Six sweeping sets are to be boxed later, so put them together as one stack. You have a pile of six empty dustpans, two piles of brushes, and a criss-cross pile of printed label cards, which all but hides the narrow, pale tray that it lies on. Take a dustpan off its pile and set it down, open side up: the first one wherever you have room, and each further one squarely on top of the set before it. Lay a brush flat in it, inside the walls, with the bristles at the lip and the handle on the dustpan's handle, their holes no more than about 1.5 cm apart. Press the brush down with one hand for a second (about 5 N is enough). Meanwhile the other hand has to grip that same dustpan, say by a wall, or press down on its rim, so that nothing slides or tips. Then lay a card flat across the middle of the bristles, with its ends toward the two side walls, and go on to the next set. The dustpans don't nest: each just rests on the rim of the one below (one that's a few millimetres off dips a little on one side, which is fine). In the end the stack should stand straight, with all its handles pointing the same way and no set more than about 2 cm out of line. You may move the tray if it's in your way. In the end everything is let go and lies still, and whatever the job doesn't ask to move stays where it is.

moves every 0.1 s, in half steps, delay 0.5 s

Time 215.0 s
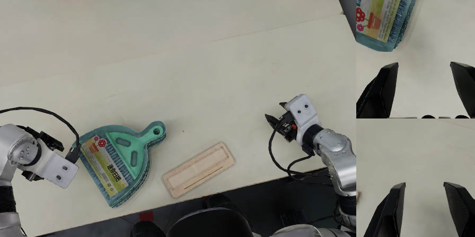C574 R559712317450557565579501561043e593692246 L436698284507600497448501414057e440649240

hold
hold
hold
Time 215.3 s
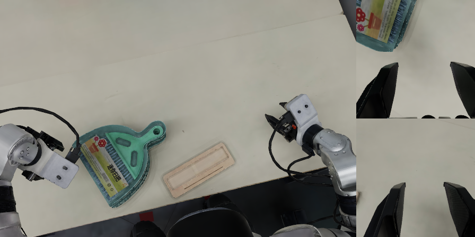C574 R559712317450557565579501561043e593692246 L437697284507600497448501415057e440649240

done
